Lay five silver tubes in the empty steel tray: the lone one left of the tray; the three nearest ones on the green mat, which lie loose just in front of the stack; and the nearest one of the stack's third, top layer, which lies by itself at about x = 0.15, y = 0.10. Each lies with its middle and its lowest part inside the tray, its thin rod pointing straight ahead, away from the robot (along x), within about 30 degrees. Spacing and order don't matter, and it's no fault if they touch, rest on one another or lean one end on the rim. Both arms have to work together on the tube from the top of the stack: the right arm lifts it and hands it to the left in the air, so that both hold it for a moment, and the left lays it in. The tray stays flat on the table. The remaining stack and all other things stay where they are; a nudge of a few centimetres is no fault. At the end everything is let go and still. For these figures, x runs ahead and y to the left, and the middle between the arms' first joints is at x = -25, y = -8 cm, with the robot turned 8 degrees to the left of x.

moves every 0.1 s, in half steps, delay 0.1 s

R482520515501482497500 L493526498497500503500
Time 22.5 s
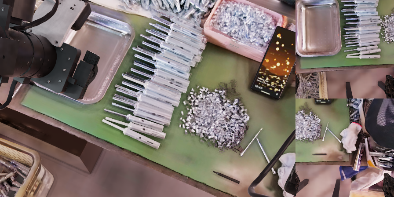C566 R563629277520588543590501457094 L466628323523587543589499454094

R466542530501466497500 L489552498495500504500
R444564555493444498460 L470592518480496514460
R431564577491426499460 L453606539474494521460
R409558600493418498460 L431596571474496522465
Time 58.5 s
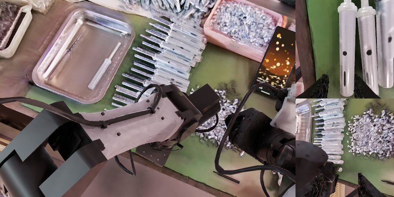C566 R537659307467573560576558472040 L500702309482598510544499590030

L481510501499500515500
L483506500500500513500
L483506500500500513500
L483506500500500513500
L483506500500500513500
L483506500500500513500
L482506503500500513500
L482506503500500513500
L484506502500500513500
L483506500500500513500
L483506500500500513469
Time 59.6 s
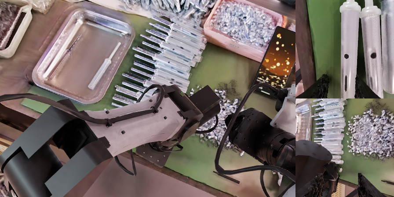C566 R537659307467573560576558472040 L499703309481598509544500590030

L484506502500500513469
L480506499500500513486
L480506499500500513486
L480506499500500513486
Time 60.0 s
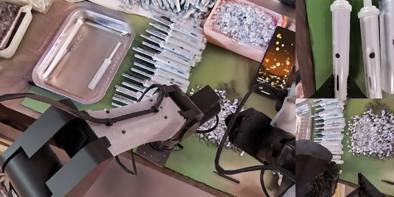C566 R537659307467573560576558472040 L499703309481598510545500590015

L489472506507500502490
L498440511514498493490
L509400524521508477490
L521364533528518462490
L506370551527546469490
L488396564523572483490
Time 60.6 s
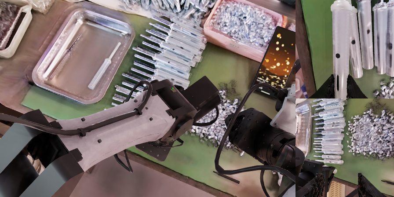C566 R537659307467573560576558472040 L502691312494598517548488587014

L458440593521592499490
L440460614522602507490
L420472633526602507490
L409480639529602508490
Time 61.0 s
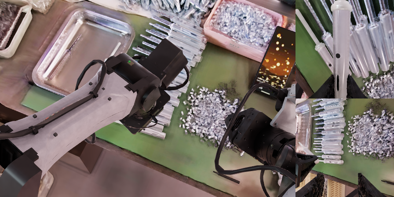C566 R537659307467573560576558472040 L493685325505598521574482565014

L399480634536600510490
L392482628540600515490
L400482610543606522490
L408484596545610528490
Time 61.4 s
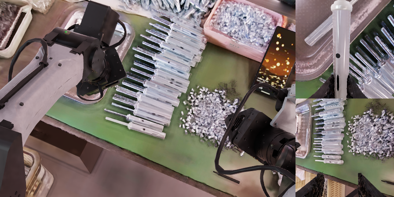C566 R537659307467573560576558472040 L472685344511595528593480529014

L434492574541614534490
L452500561536616538490
L477528541521600533490
L489548528510582526490
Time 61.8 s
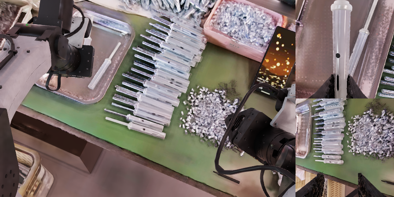C566 R537659307467573560576558472040 L460687353515593533597492479014

L499548520504554516490
L501538519502532510490
L494524513501516508490
L488518507499508509490
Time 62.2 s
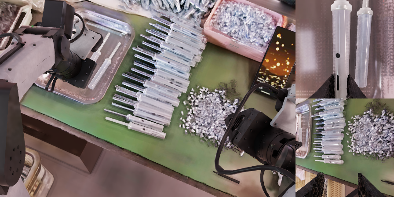C566 R537659307467573560576558472040 L459698352515596523589497454014

L490512508499504509490
L495512508498502507490
L495512508500500506490
L495508508500500506490
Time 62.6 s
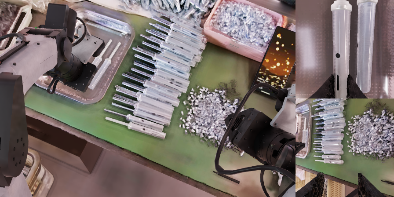C566 R537659307467573560576558472040 L459702351514597520588496453014

L493508509500500506490
L492512507500500506490
L492512507500500506490
L492512507500500506490
L492512507500500506490
L492512507500500506490
L492512507500500506490
L492512507500500506490
L492512507500500506490
L492512507500500506490
L492512507500500506514
L492512507500500506509
L492512507500500506507
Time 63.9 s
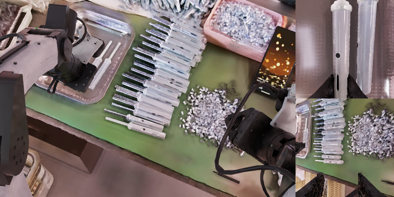C566 R537658307467573560576558472040 L459702351515597519588496453020

L492512507498500507500
L494512507498500507500
L493512505
L492512501
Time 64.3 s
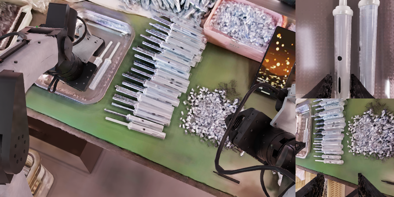C566 R537658307467573560576558472040 L459702351515597520588496453023

L493470509510500505500
L492428518520500503500
L494392513527484503500
L498360507530470501500
L514372491522442492500
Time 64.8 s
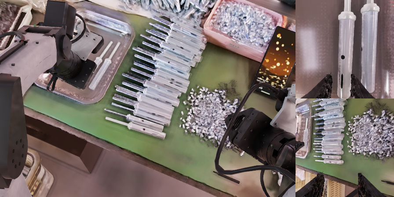C566 R537658307467573560576558472040 L458697353513596525589500455023

L527408469506420483500
L540452448492404479500
L547474433483396478500
L552478416485390482500
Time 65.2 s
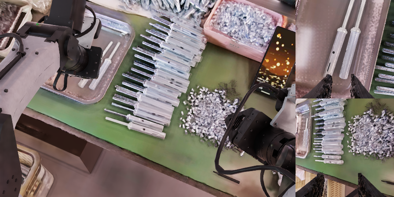C566 R537658307467573560576558472040 L465685350510594533599494485023

L552474406489384487500
L541472404495380491500
L529472406500378494500
L508478420504376492500
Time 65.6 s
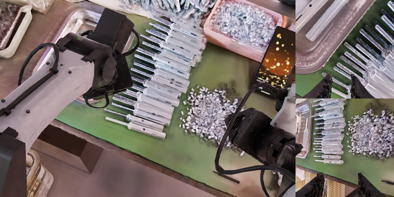C566 R537658307467573560576558472040 L478685337503596528594488533023

L496482431507376491500
L482502447507376495500
L477522455504378499500
L469548463495402510500
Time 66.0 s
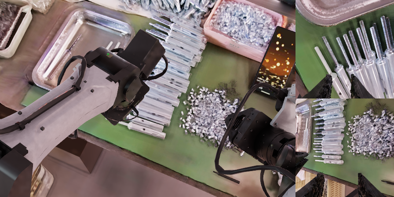C566 R537658307467573560576558472040 L483685328492596526557483581023

L461574465486426520500
L464566473483454523500
L471546479487474522500
L480526486492486514500
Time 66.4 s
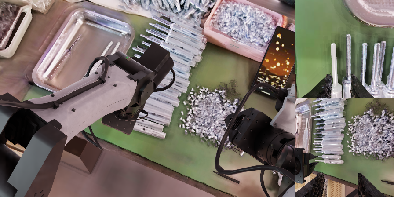C566 R537658307467573560576558472040 L482697325482597514534493594023

L486516492494490507500
L489512493494494507500
L488512492492498507500
L489516489493500509500
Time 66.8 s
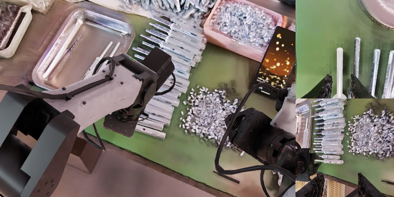C566 R537658308467573560576558472040 L481700324479597510531497595023

L489520487491500510500
L489522487491498510500
L486524486491498510500
L486524486492498507500
